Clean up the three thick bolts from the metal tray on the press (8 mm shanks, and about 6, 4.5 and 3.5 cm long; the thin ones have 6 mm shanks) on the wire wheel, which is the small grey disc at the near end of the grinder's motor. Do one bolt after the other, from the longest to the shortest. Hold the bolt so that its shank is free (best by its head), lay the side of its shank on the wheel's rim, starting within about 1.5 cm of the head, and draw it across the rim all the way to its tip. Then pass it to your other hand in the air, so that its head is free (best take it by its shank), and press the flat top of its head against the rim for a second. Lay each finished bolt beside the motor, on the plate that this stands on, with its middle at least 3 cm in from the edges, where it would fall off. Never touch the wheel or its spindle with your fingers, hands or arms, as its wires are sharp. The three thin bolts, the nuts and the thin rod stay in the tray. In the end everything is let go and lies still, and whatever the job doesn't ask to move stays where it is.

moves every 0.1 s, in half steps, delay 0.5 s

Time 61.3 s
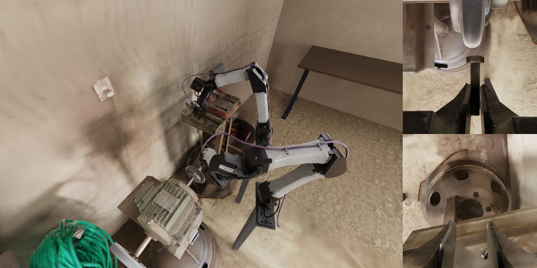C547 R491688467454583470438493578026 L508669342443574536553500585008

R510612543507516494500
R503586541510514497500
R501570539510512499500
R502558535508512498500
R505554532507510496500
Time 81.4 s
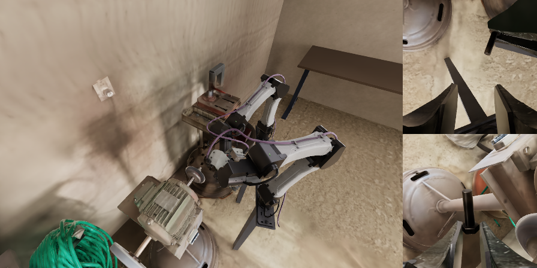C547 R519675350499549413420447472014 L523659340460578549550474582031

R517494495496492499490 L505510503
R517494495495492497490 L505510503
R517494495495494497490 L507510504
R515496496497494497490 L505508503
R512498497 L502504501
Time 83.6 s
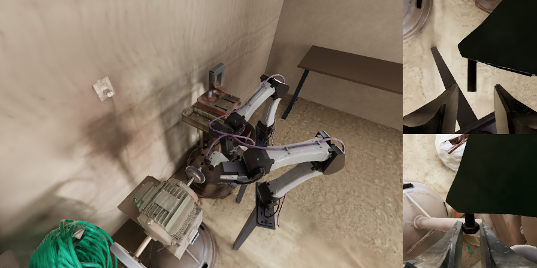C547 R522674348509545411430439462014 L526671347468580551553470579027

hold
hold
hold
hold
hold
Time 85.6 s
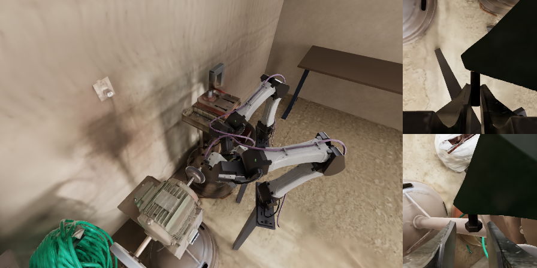C547 R523674348509545411431439462026 L524673347467580550553472580008

R466500556501506496500 L514492490
R454504578504520486511 L502486477496498509494
R447508590508532479511 L488478466490498522494
R441510600512548469520 L459474466483498534494
R437514606514560463513 L437474468476496540494
R437518606517568458520 L418480474476494540494
R436520604519570457513 L408486478478494538494
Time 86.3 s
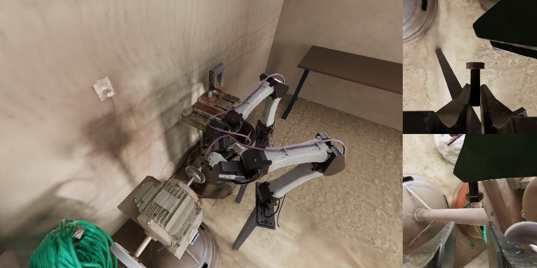C547 R516676358503547412426442467033 L524673345464580549552474581008

R442514589516562462521 L420494490485494527494
R445508576514554469514 L432504497490492517494
R458510556509542474521 L450510500494492508493
R468514540508532479513 L461510501495492506493
R478516525505520482508 L472506496495494506493
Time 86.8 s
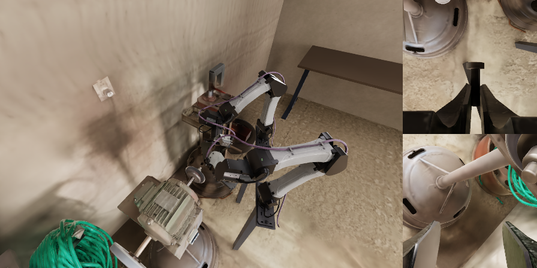C547 R506680377485556418409460490061 L515669342450576540555492583008

R483514513504514486500 L479504493497494505493
R484512509504510491500 L485504492497496503493
R485510506502508493500 L488506493
R485508504502506493500 L490506493
R485508504502506493500 L490504495
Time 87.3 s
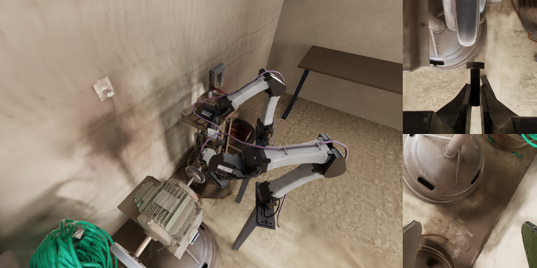C547 R500680387473562427405470509086 L508670343445575537554498584008

R488506503501504496500 L493504496
R493504504 L495504497
R497502503 L498504499
hold
hold
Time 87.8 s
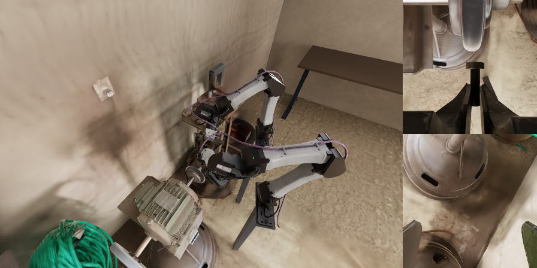C547 R498681388473564428404473512086 L507670343444575536553499585008

hold
hold
L495502506
L488504510499500496493
L484502511
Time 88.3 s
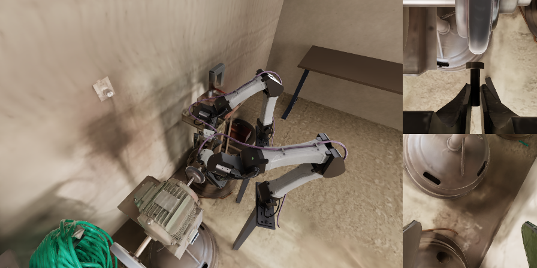C547 R498682389473565429404474513086 L506671342443574535552500585008

L481496507
L478482502
L475472501
L471468502500500506493
L471466502500500508493
L471466502499500511493
L471466502499500513493
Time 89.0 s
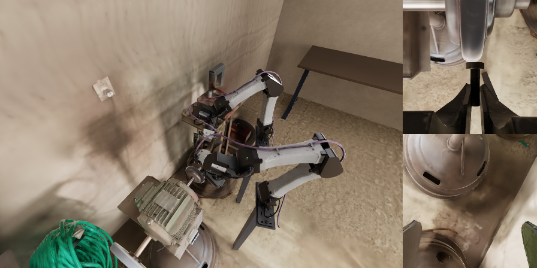C547 R498682389473564429404474513086 L505674344447577535553498585008

L471466502500500515493
L471466502500502515493
L471466502500502515493
L471466502500502515493
L471468502500502515493
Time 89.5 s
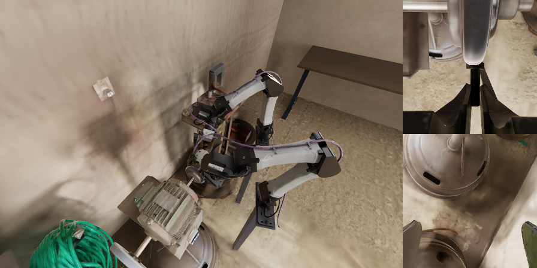C547 R498682389473564429404474513086 L505674344449579534552497585008

L473472501500502515493
L475480501501500512493
L477486500501500510493
L477486500501500510493
L477486500501500510493
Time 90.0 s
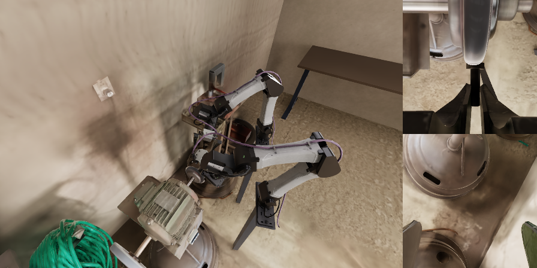C547 R498682389473564429404474513086 L504672344449579534552497585008

L477488500501500510493
L477488500501500510493
L477488500501500510493
L477488500501500510493
L477488500501502512493
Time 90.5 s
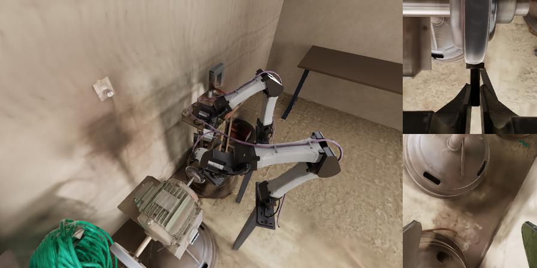C547 R498682389473564429404474513086 L504671344449579534552497585008

L479488500499502513493
L479488500501500510493
L479488500501500510493
L479488500501500510493
L479488500501500510493
L488484495501500510493
L495478491501502510493
L510456485497498511493
L526434480496496514493
L517402495487484514493
L517396510480470504493
L480436533474454491493
L448486536472438481493
L417538522466424476493
L396560509461416480493
